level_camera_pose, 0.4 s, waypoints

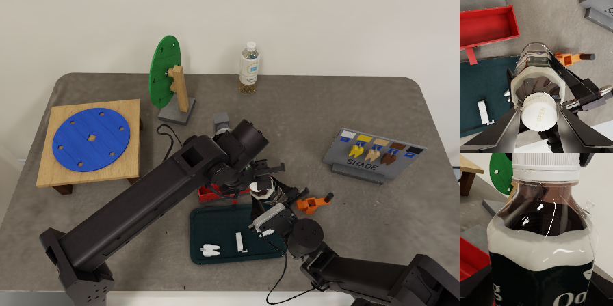R 93 708 313, -43 9 90, 77 -48 42, 58. L 65 626 279, 41 89 21, 91 -42 -1, 32. Camera 873, 1 87 50, 100 -1 0
R523677328457509590577452542058 L516657320541589521591458499032

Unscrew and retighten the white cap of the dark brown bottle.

R524677328458509590578453541046 L517657319541589521571484431020
